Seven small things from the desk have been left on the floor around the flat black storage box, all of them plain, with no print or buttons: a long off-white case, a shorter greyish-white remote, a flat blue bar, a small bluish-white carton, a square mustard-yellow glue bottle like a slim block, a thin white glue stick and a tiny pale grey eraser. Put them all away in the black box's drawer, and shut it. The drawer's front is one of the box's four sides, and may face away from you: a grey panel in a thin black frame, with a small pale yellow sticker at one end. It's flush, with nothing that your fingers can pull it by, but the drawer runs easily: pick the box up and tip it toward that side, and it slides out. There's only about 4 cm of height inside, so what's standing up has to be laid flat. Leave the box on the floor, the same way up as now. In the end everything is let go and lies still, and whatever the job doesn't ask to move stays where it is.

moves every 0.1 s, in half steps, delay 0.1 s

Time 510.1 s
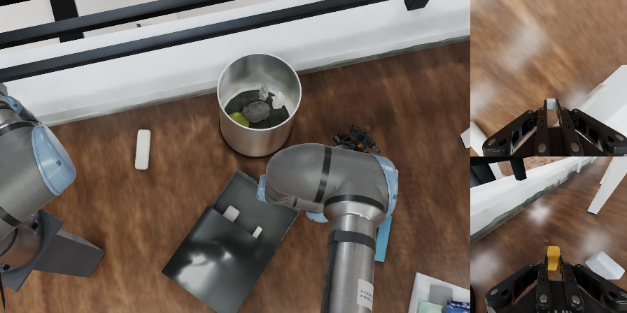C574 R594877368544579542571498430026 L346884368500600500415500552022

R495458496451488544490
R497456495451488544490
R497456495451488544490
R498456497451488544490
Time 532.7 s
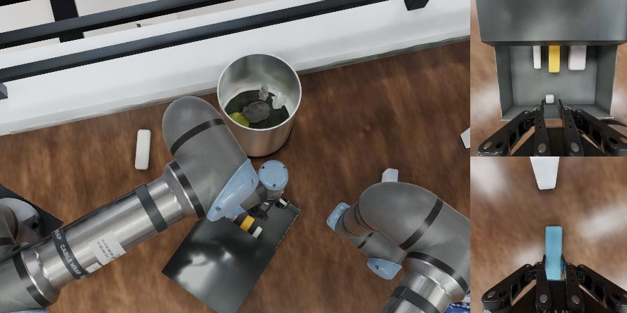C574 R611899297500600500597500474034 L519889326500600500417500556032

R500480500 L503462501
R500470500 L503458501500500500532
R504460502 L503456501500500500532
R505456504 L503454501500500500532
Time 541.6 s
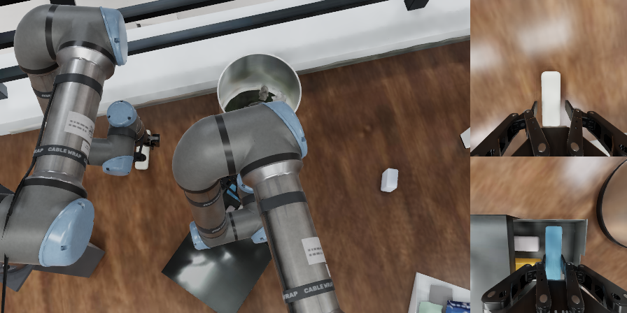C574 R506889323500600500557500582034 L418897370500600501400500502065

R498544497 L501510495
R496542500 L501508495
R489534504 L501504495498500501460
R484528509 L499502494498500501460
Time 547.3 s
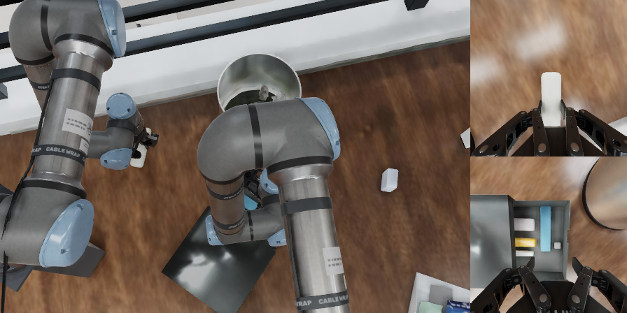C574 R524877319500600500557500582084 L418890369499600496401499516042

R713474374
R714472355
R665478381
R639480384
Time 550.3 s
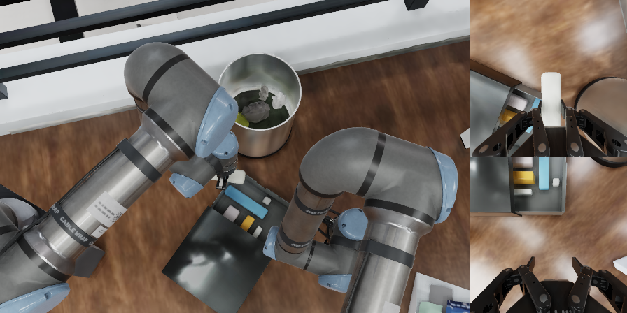C574 R565872292500600500557500582084 L491876338499600500526501597042

L599468391501576497490
L566478426501550497490
L540486457502530499490
L522492478502516499490
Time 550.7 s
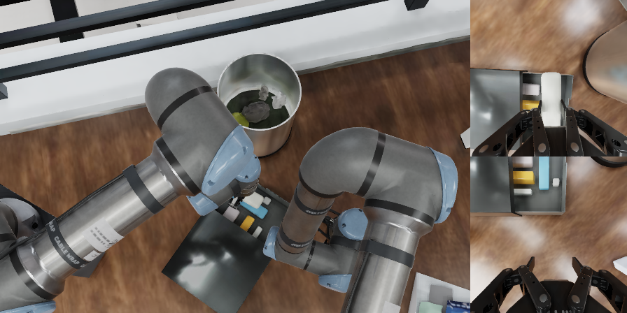C574 R565872292500600500557500582084 L501873327500600500552500585042

L513496490500508500490
L507498496
L504498500
L504498500
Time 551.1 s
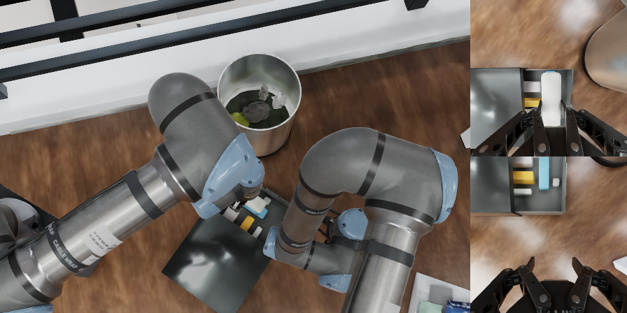C574 R565872292500600500557500582084 L503873325500600500556500583042

hold
hold
hold
hold
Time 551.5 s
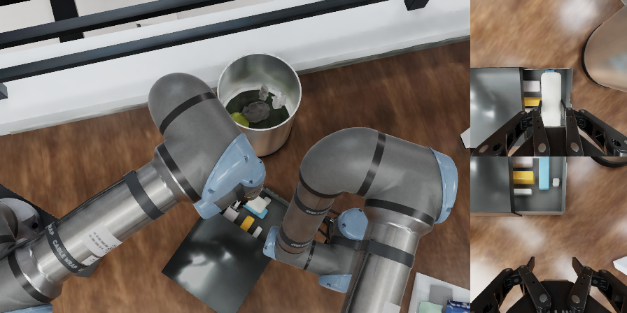C574 R565872292500600500557500582084 L504872325500600500557500582042

L498510501
L498520501
L498532501
L495540499
L496544500
L496544500
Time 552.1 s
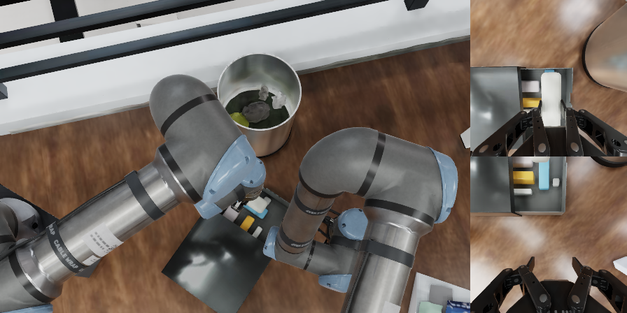C574 R565872292500600500557500582084 L504875325500600500557500582042

L496546500
L496546500
L496546500
L497546499
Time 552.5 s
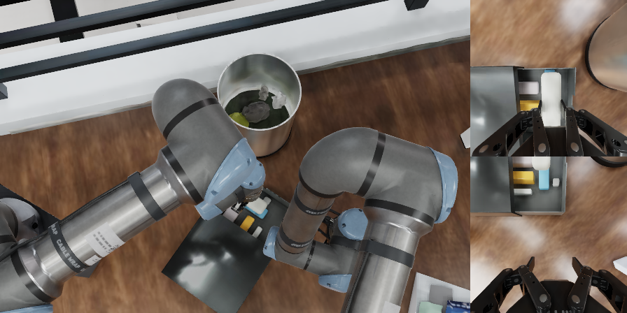C574 R565872292500600500557500582084 L504880325500600500557500583042

L497546499
L496546500
L496544500
L495544499
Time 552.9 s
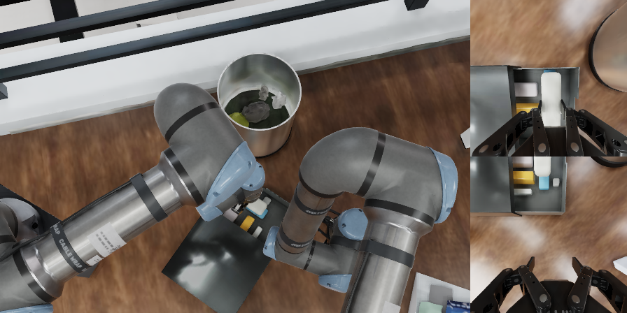C574 R565872292500600500557500582084 L504885325500600500556500583042

L495542499
L495538499
L495532499
L495526499
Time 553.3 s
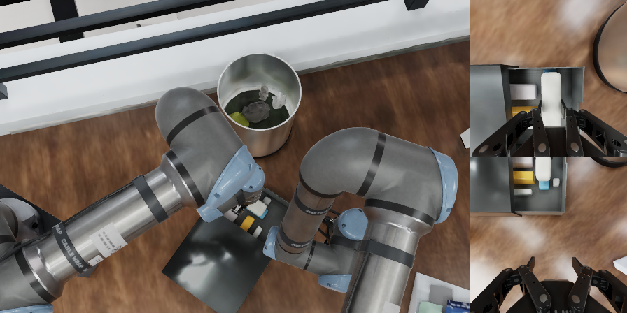C574 R565872292500600500557500582084 L504890325500600500556500583042

L495518499500498500514
L495510499500498500511
L496506500500498500511
L496504500500500500511
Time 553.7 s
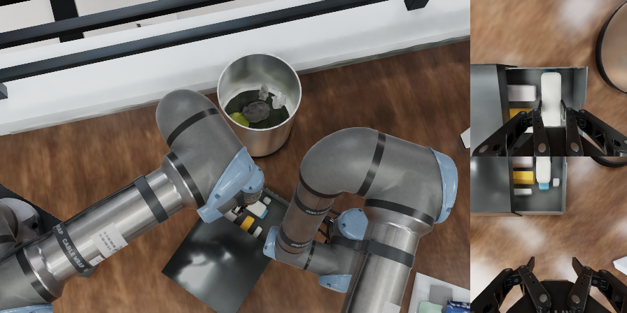C574 R565872292500600500557500582084 L504892325500600500556500583042

L496494500500500500511
L496482500
L495472499
L497464499
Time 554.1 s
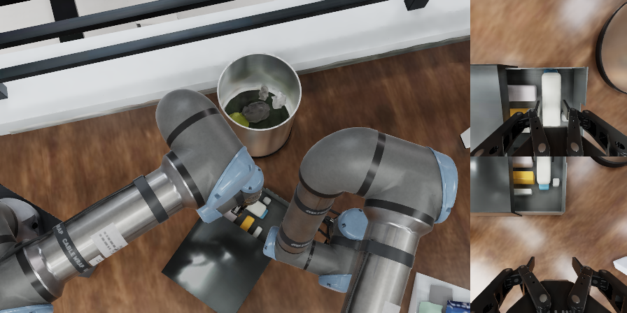C574 R565872292500600500557500582084 L504891325500600500556500583053

L498460501
L498458501
L498458501500500500535
L497458499500500500535
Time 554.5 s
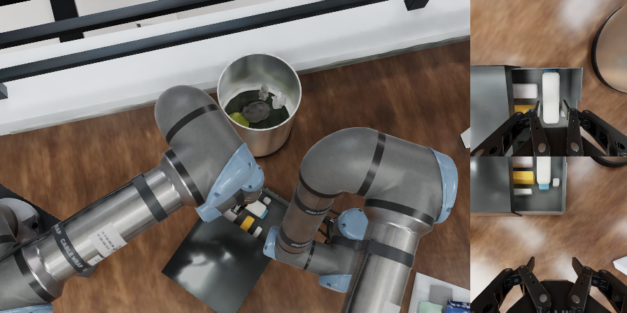C574 R565872292500600500557500582084 L504886325500600500556500583053

L497458499500500500535
L497458499500500500535
L497468499500500500527
L498478501500500500513
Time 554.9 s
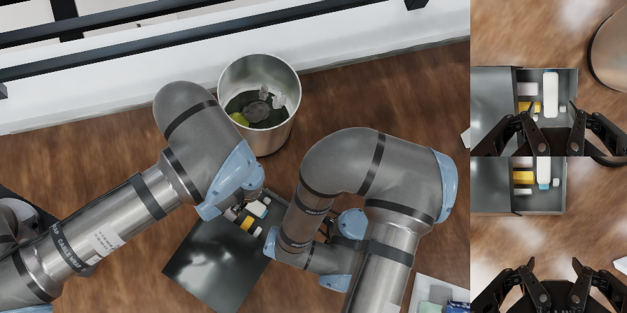C574 R565872292500600500557500582084 L504881325501600500556500583088

L498488501
L498494501
L497498499
hold
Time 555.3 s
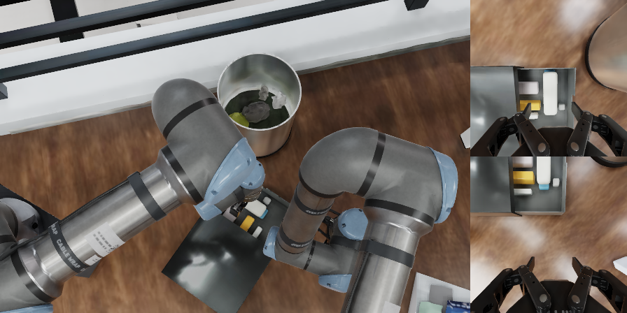C574 R565872292500600500557500582084 L504879325501600500556499583088

hold
hold
hold
hold
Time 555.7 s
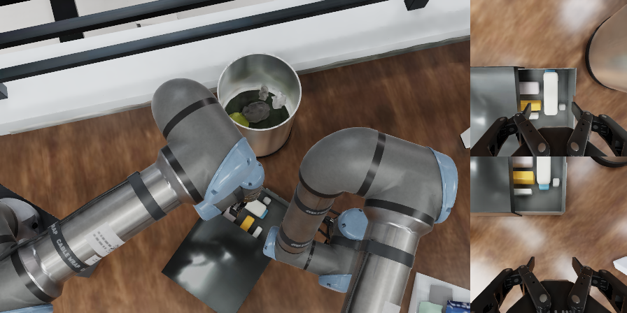C574 R565872292500600500557500582084 L503879325500600500556500583088

L489500513
L459502542
L411502583
L354502623
L293500650
L322502620
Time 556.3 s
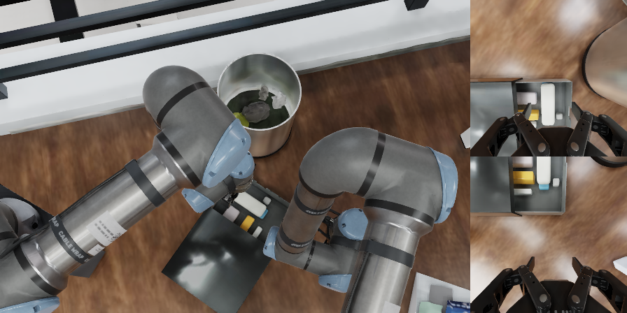C574 R565872292500600500557500582084 L495879334501600500556499583088

L288496621
L260488612
L303490582
L277482574
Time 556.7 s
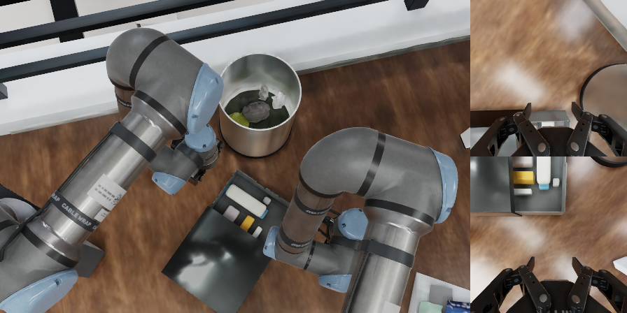C574 R565872292500600500557500582084 L470878350501600500556499583088

L267474555
L256468540
L265462524
L297464507
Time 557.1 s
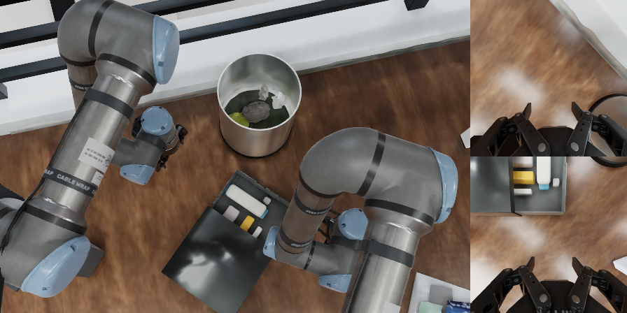C574 R565872292500600500557500582084 L442875358501600500556499583088

L347470498
L400480495
L443488493
L471494494
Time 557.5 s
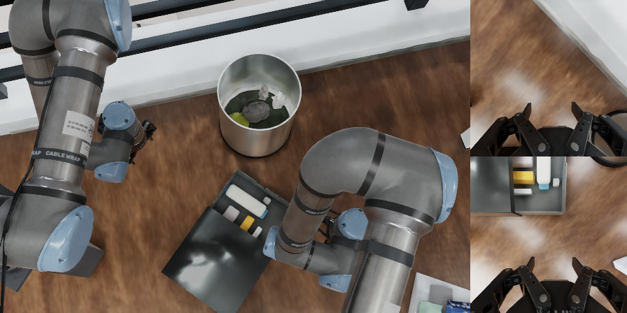C574 R565872292500600500557500582084 L421871359501600500556499583088

L486498496
L494500497
L498502497
L498502497
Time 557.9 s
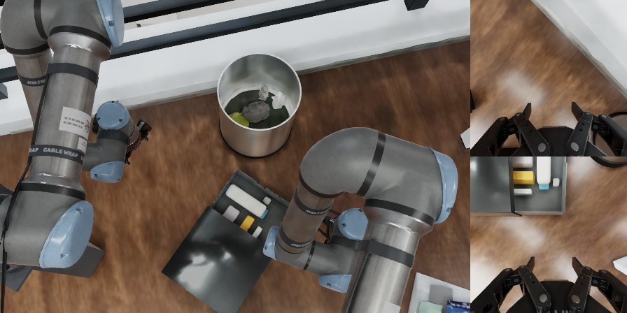C574 R565872292500600500557500582084 L419871359501600500556499583088

L500502496
hold
R507506505499498498500
R530522520496494489500
R560546544491486475500
R596568572484478461500
R626582603479470447500
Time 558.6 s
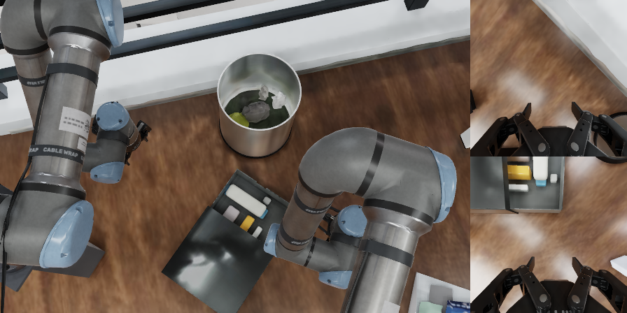C574 R568874295505600498555499584084 L419871359501600500556500583088

R650584633474464434500
R659572658470460427500
R660552676469458421500
R648528687468458419500
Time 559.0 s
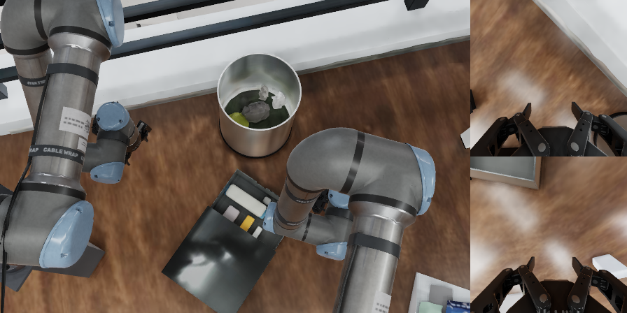C574 R585884309530595491542495591084 L419871358501600500556500583088

R629502686467460422500
R606482674470464427500
R579472651474470439500
R554472614480478454500
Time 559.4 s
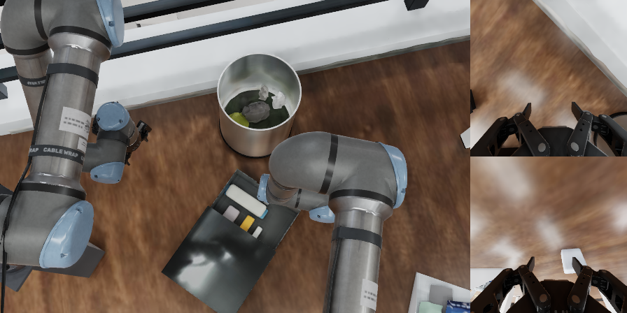C574 R604885334563576487523497597084 L419871358501600500556500583088

R531480574488486470500
R515488542493492483500
R506494519495494491500
R502498508
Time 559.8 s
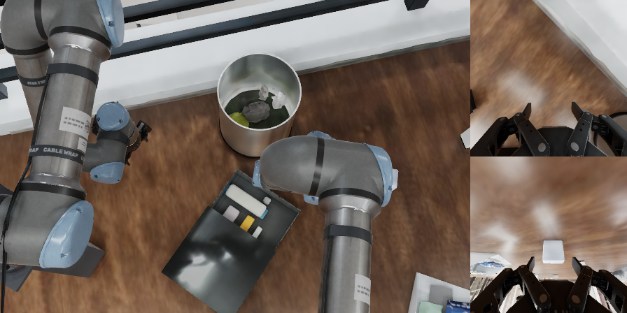C574 R607882342572568488517499598084 L419871358501600500556500583088

hold
hold
hold
hold
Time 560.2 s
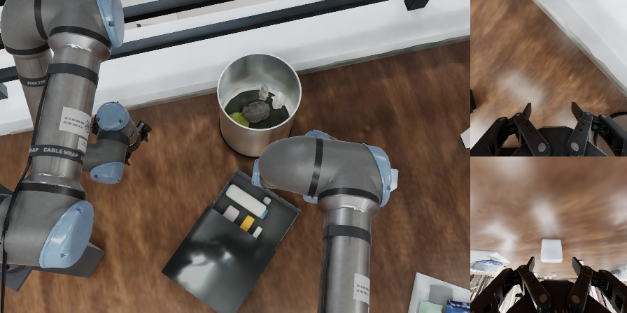C574 R608882343574567488516500599084 L419871358501600500556500583088

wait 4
R508506498
R516512496
R522518494
R527522491
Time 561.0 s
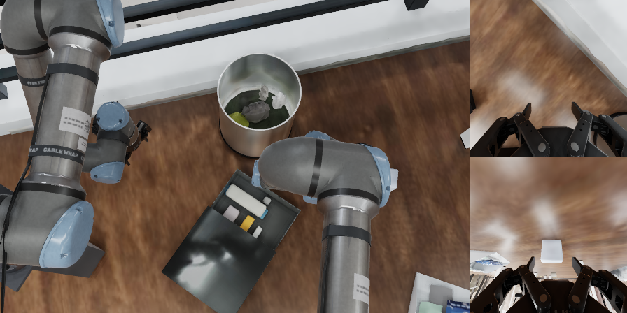C574 R608883343574567488516500599084 L419871359501600500556500583088

R528526493
R530528492
R529528495
R529528495
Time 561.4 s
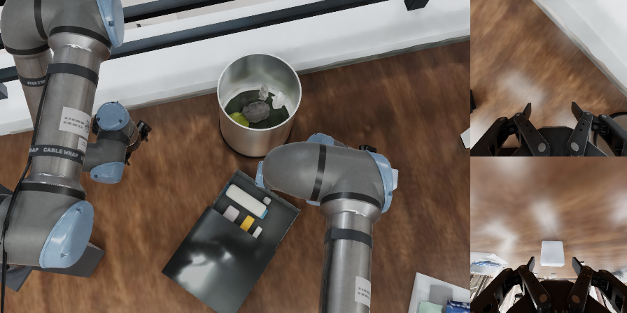C574 R611886342574567488516500599084 L419871359501600500556500583088

R529528495
R529530495
R527526494
R523520496
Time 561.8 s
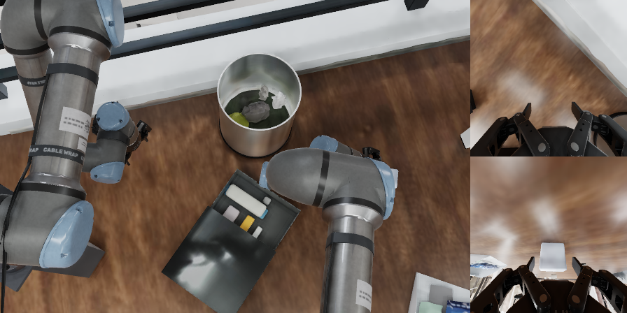C574 R615889342574567488516500599084 L419871359501600500556500583088

R517514497
R512510498
R506506499500500500460
R502502499500500500460
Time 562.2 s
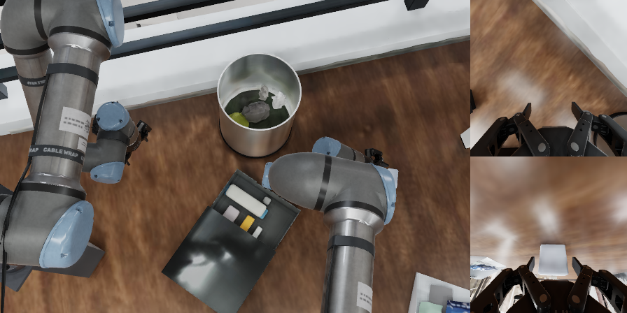C574 R617891341574567488516500599084 L419871359501600500556500583088

R502500499500500500460
hold
R502500499500500500460
R502500499500500500460
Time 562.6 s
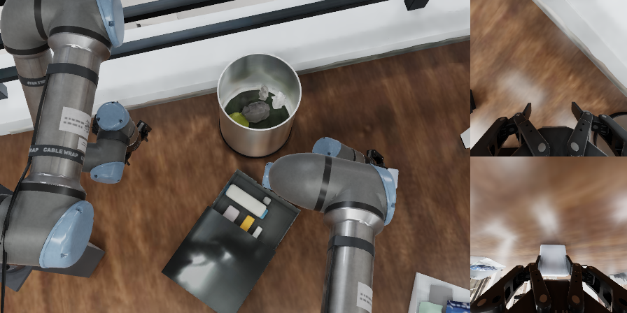C574 R617891341574567488516500599056 L419871359501600500556500583088

R502490499500500500460
R500480500500500500460
R500470500500500500460
R500460504
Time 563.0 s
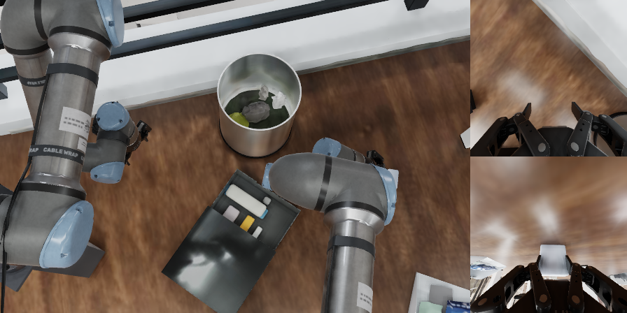C574 R617891340574567488516501599056 L419871359501600500556500583088

R500456504490490506490
R500456504479480512490
R500456504468472516490
R500456504461466520490
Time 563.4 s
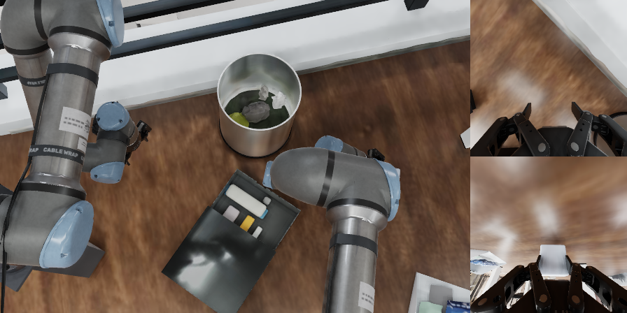C574 R617886341572568488511506599056 L419871359501600500556500583088

R500456504457462522490
R499456503456460523490
R499454503456460523490
R499454503454460524490
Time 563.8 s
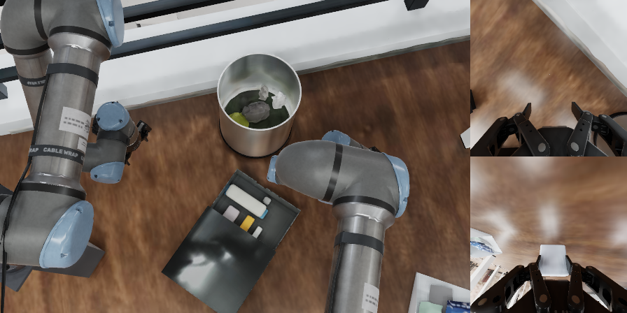C574 R617882341568572486496522597056 L419871359501600500556500583088

R501464502466468517490
R501474502476478511490
R502484503488488507490
R502490503493494504490
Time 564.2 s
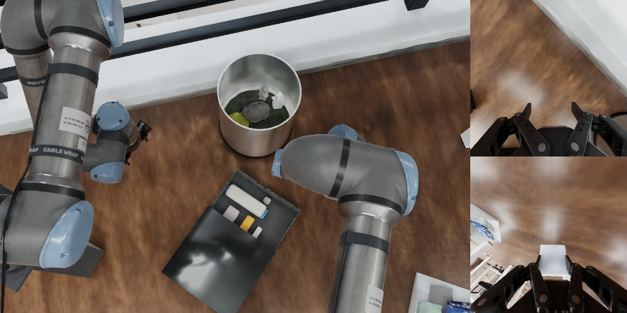C574 R617877340565575484480537591056 L419871359501600500556500583088

R500494504
R500494504
R500496504
R501498502
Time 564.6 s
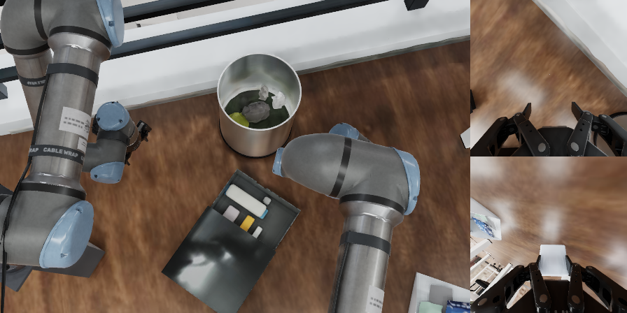C574 R617877341564575484478538590056 L419871359501600500556500583088

R501498502
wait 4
R494502501500498500490
R479502503492492502490
R453504506483480507490
R422506508471466514490
R389508511460452518490
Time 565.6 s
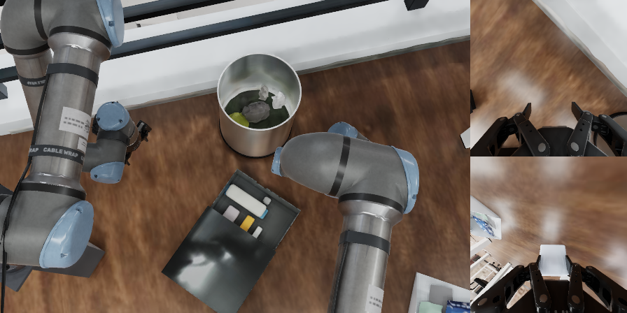C574 R614877341564575484474541587056 L419871359501600500556500583088

R359508507449440524490
R333506501438428528490
R310502491431418532490
R296498478423408535490
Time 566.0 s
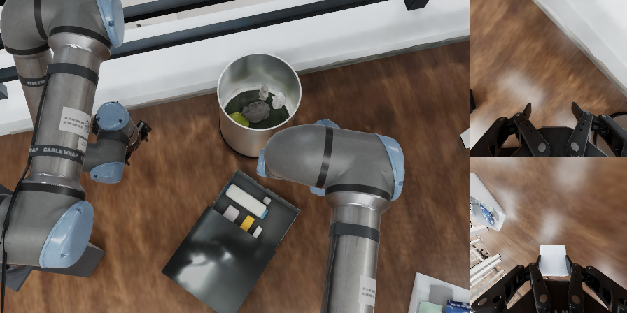C574 R599878342560578483452552571056 L419871359501600500556500583088

R286492463418402538490
R283486446412396539490
R285480429409394538490
R290472415407392539490
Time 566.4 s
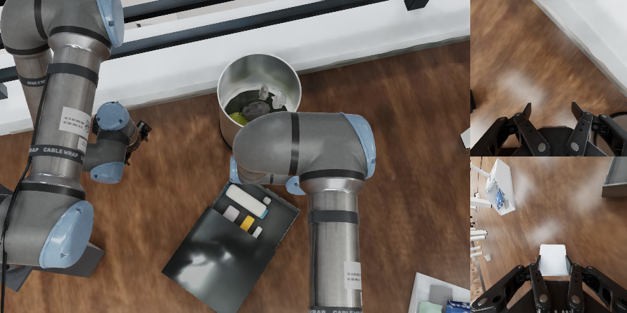C574 R571877338555581479421559519056 L419871359501600500556500583088

R301466402409394538490
R317460393411398537490
R336454386414402535490
R356452384418410533490
